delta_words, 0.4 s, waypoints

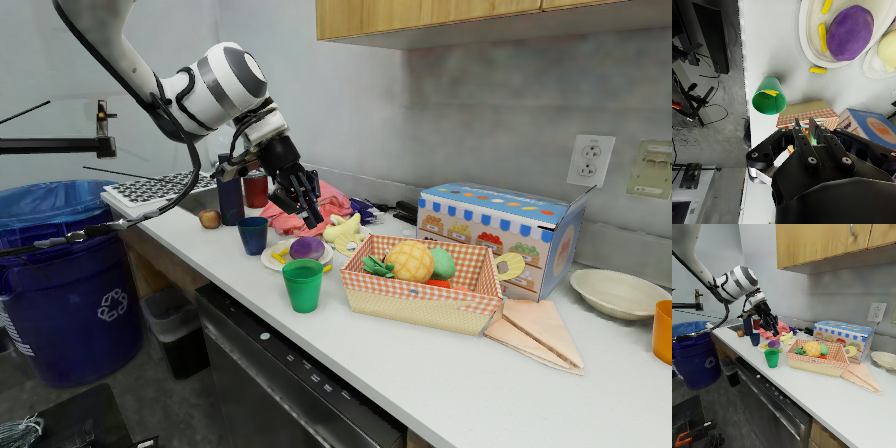R -48 246 633, 46 87 -18, 51 -9 86, 22. Camera 403, -1 38 93, 100 2 0

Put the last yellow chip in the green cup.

R right 14 down 78 away 70 tipaway 8 cw 15 tipleft 18 open 41
